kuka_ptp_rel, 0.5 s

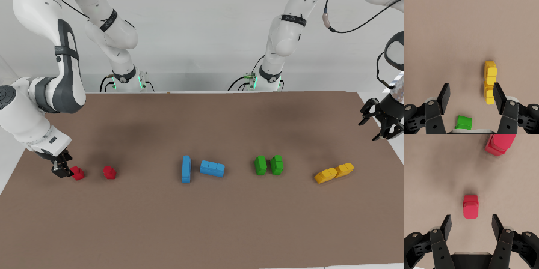R joints -22 17 15 -111 -5 128 -115, 612 -481 84, 1 0 -100, 93 36 1, 67. L joints -101 -12 110 -109 13 113 -95, 553 589 193, 0 0 -100, 97 24 0, 66. Camera 989 -29 791, -59 4 -81, 3 100 2

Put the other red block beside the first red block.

R: PTP_REL {A1 0.89, A2 3.71, A3 -0.91, A4 -0.81, A5 -0.97, A6 4.33, A7 2.00}
R: GRIP(66.3)
L: PTP_REL {A1 0.29, A2 0.54, A3 -0.19, A4 -0.30, A5 -0.15, A6 0.01, A7 0.11}
